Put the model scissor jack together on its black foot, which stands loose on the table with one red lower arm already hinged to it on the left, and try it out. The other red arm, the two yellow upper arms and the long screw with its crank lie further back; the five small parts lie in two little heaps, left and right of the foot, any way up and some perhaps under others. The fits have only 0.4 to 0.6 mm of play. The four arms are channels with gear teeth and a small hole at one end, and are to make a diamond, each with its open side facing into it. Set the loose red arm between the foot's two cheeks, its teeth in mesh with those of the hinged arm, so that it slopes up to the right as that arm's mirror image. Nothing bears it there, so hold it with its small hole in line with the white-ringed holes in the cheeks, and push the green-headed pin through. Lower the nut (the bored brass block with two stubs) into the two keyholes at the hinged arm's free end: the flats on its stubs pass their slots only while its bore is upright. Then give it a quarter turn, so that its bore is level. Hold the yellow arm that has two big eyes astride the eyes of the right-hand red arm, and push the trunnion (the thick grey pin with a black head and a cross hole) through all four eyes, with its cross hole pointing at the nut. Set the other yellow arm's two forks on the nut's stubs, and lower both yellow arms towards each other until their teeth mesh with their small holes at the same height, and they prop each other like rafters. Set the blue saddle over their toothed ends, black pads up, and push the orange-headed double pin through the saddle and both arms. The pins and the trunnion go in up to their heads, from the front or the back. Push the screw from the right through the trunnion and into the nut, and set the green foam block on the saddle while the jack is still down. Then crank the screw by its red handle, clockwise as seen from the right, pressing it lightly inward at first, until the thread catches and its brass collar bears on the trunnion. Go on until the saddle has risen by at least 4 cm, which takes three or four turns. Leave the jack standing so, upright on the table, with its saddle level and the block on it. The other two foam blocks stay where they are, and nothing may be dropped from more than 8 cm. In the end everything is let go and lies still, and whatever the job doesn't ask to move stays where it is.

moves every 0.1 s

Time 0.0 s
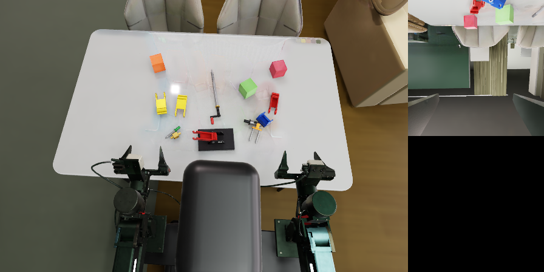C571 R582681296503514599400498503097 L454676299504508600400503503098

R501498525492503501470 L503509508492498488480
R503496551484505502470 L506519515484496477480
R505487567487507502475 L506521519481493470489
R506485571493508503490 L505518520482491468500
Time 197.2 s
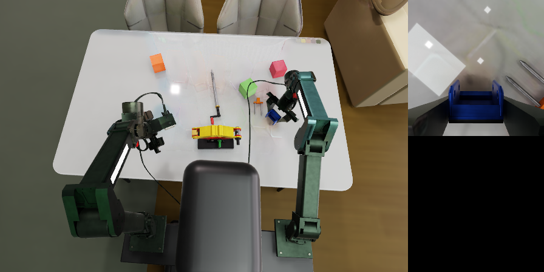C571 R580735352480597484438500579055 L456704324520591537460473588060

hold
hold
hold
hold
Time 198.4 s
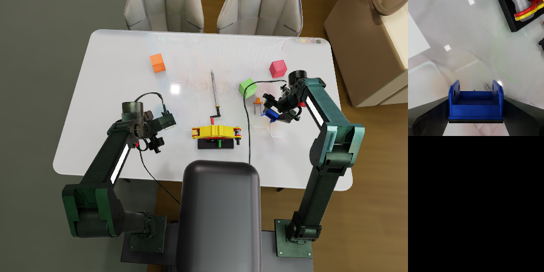C571 R568714345467594509416467543055 L456704324520591537460473588060

R464475499530473509490
R462476498530473510490
R459479496530472510490
R457480494531472510490
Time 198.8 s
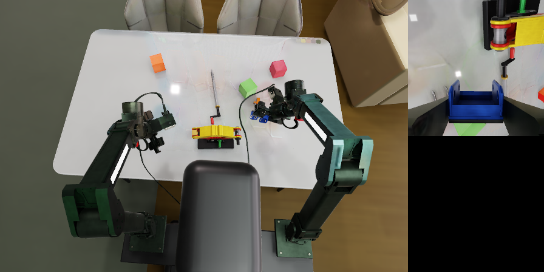C571 R555709341451584524414449501055 L456704324520591537460473588060

R457481494531472510490
R457481494531473511490
R456483493531473511490
R456484492532472511490
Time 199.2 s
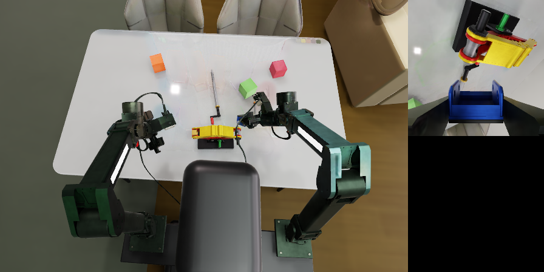C571 R540706337432567529428446457055 L456704324520591537460473588060

R458485492532472511490
R459485491532472512490
R461488490531472512490
R463491489531472511490
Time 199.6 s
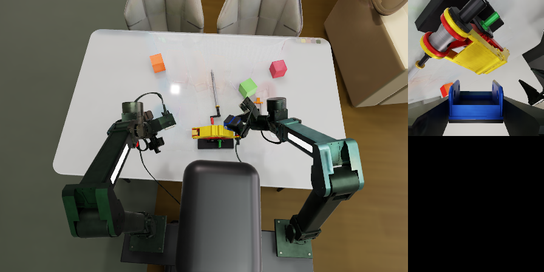C571 R526704333416548523455459421055 L456704324520591537460473588060

R467492489531472511490
R470493489531472512490
R472494489530471512490
R474493490531471512490
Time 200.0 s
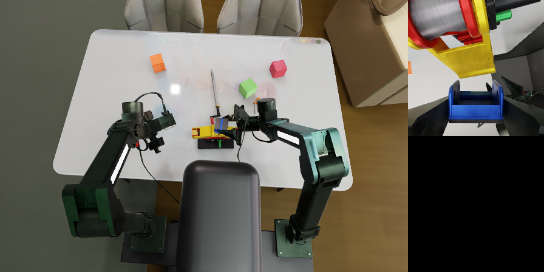C571 R515705330406532506488486402055 L456704324520591537460473588060

R484493492521481509490
R493494493510491505490
R498493497504497503490
R499494498502498503490
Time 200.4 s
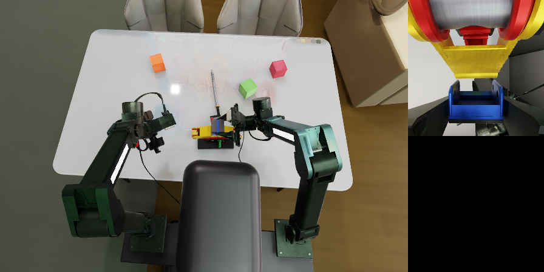C571 R512705328404528500500497400055 L456704324520591537460473588060

R499493499502498503490
R499493499502498503490
R499495499502499502490
R499496500
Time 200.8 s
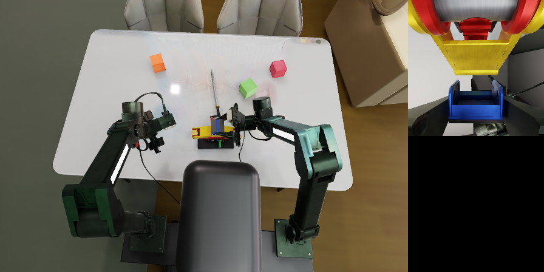C571 R512703328404527499501499400055 L456704324520591537460473588060

R500497500
hold
hold
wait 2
R500505499
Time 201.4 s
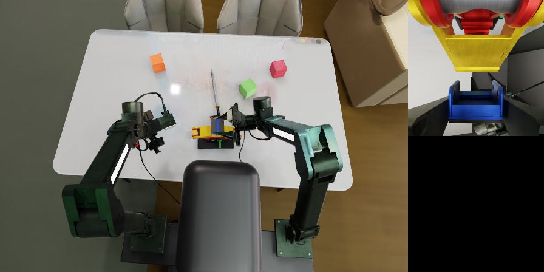C571 R512703328403526499501500400055 L456704324520591537460473588060

R499510499499500501490
R499511499500499501490
R499510499
R500507500
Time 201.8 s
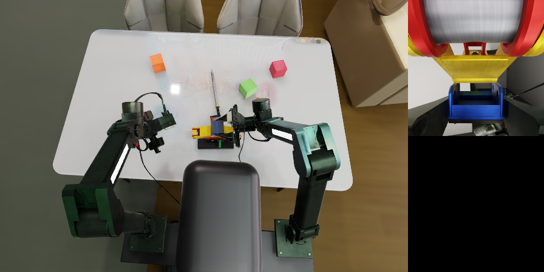C571 R512706328403525498502499400055 L456704324520591537460473588060

R500507501
R500508502
R500508503500501500490
R499509502
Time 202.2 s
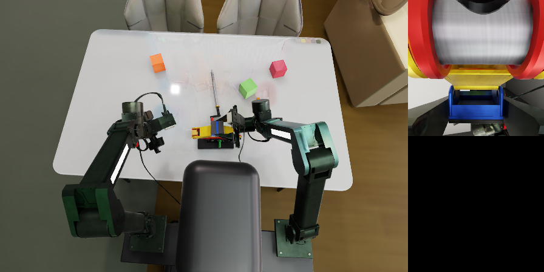C571 R512707328403525498502500400055 L456704324520591537460473588060

R499509501499503500490
R500509500500502499490
R500510500
R500510500
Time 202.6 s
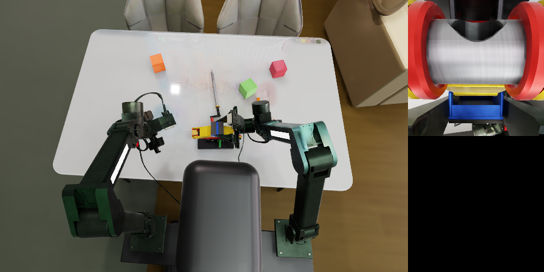C571 R512709328403524499501501400055 L456704324520591537460473588060

R500511501499499499490
R499509501
R500505500
hold
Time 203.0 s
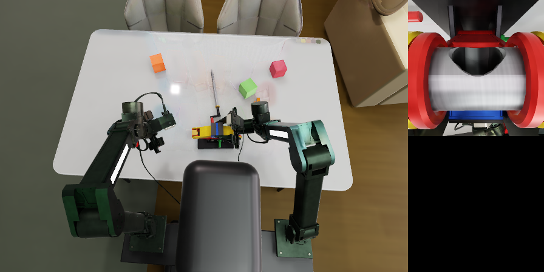C571 R512711328403525498502499400055 L456704324520591537460473588060

hold
hold
hold
hold
hold
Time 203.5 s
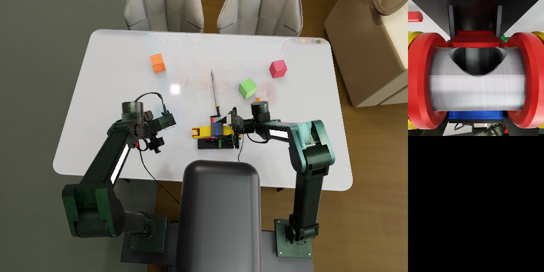C571 R512711328403525498502499400055 L456704324520591537460473588060

hold
hold
R500501500500501500516
R500501500500501499516
R500501501500500499514
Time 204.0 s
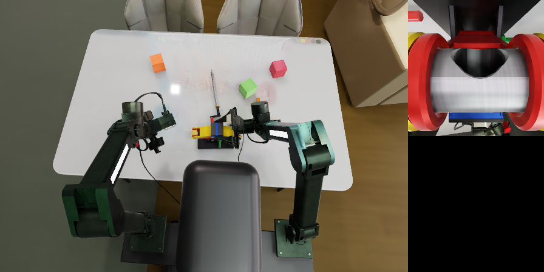C571 R512711328403524498502499400068 L456704324520591537460473588060

hold
hold
hold
hold
hold
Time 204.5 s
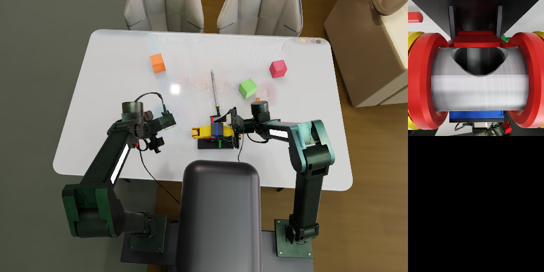C571 R512711328403525498502499400069 L456704324520591537460473588060

hold
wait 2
R516496501
R532492501501499499500
R538490509509491491491
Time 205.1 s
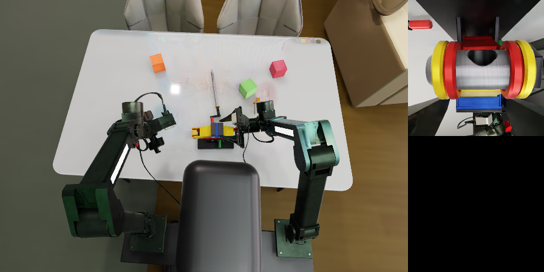C571 R519710329404528497503499400068 L456704324520591537460473588060

R533489514517483484491
R531496518523478478484
R539498530528478476488
R543501535528478476493
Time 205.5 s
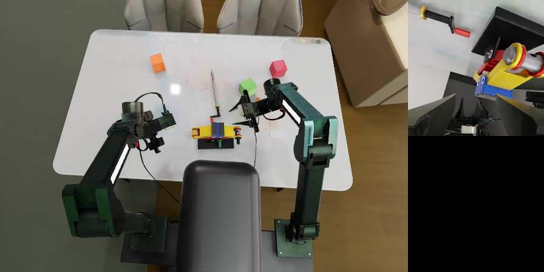C571 R529707339414550489526523406052 L456704324520591537460473588060

R534505522521476475500
R533508523521477475490
R536508527522479476490
R536511529523482476485
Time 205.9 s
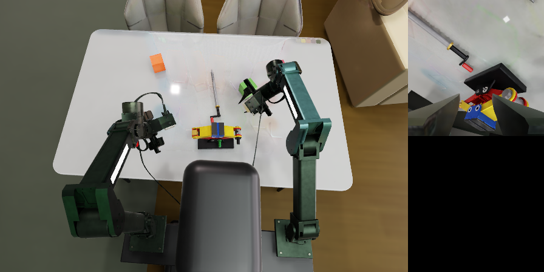C571 R542709353442581490563537431040 L456704324520591537460473588060

R536513530524484476489
R535516532524483476494
R533518536525481476500
R532523534521478475500
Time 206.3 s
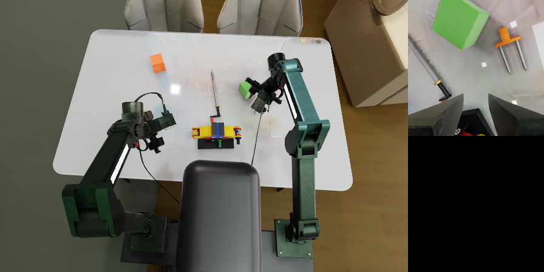C571 R554715366469595508586532460032 L456704324520591537460473588060

R531526532519477473500
R528533527515475472500
R525535527513474471500
R515524516507483481500
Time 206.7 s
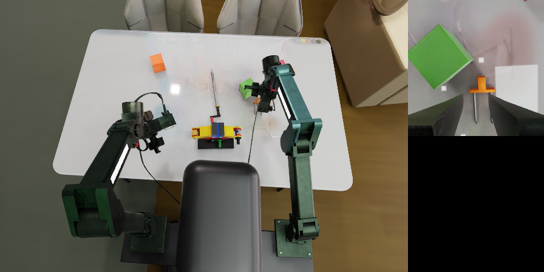C571 R564726376497598522599505491032 L456704324520591537460473588060

R507510506502493491500
hold
hold
R501503497
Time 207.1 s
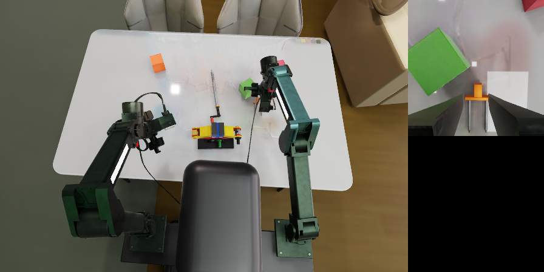C571 R564726377500597524600502495032 L456704324520591537460473588060

R501503497
R501503497
R500502498
hold
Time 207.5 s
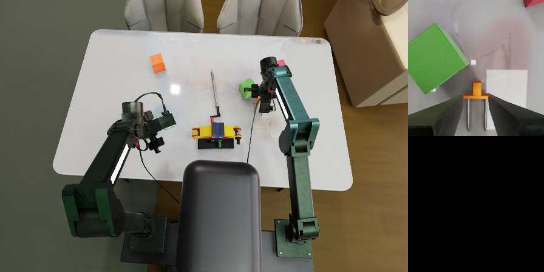C571 R564727376500597523600501495032 L456704324520591537460473588060

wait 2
R500508501
R500515502
R500519501
R500517501
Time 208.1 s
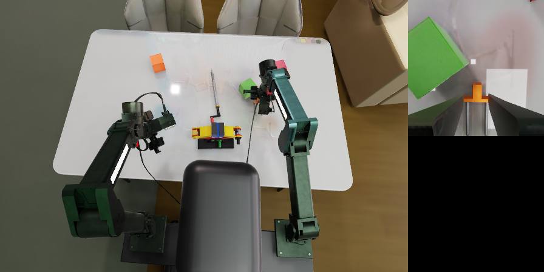C571 R564732376500598522600501495032 L456704324520591537460473588060

R500510502
R500508502
R500508501
R501509501
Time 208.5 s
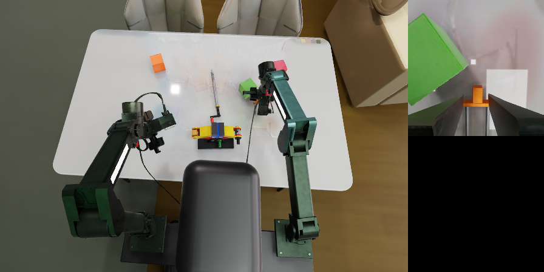C571 R564735377500598522600501495032 L456704324520591537460473588060

R501510501
R501510501
R501507501
R501503501
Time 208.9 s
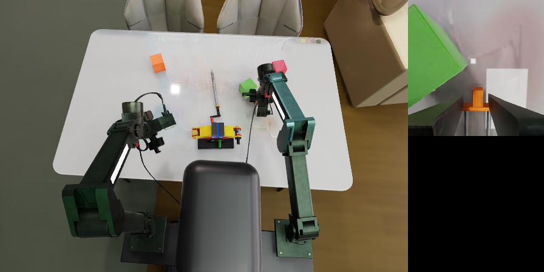C571 R564738376500598521600501495032 L456704324520591537460473588060

hold
hold
hold
hold
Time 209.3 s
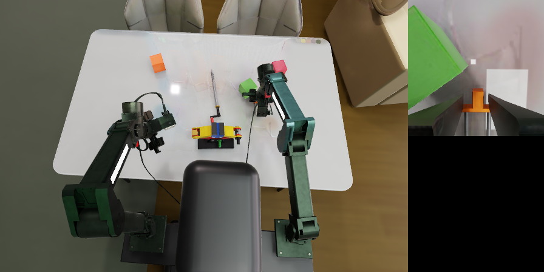C571 R564738377500598522600501495032 L456704324520591537460473588060

R501499501501500500468
R500499501501500500468
R500499501500500501482
R500499500500500501487
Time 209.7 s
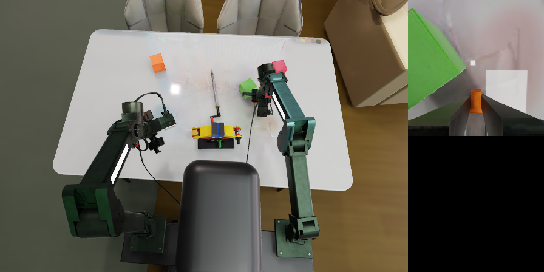C571 R565738377501597523600501495014 L456704324520591537460473588060

R499500500500500500487
R499501499500500500487
hold
hold
